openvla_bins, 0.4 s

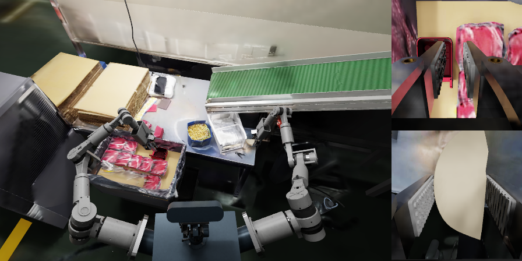R 386 77 1465, -17 57 80, 6 -81 59, 45. L -243 103 1297, 34 60 73, -23 80 -55, 16. Camera 1311, -1 -56 -83

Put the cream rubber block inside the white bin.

139 158 85 107 153 157 132 128 128 128 128 128 128 56
